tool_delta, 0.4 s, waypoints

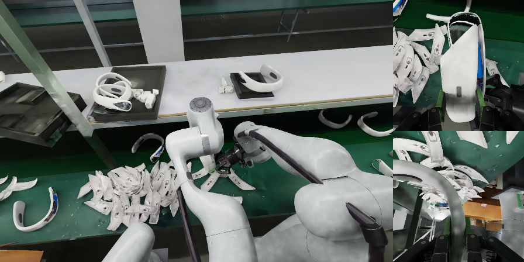R 54 847 456, -76 62 -17, 32 14 -94, 20. L 8 703 501, 2 97 24, 97 -8 24, 46. Camera 1073, -2 76 64, 100 3 0

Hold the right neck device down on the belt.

R500500499500499501480 L501524518493500499460
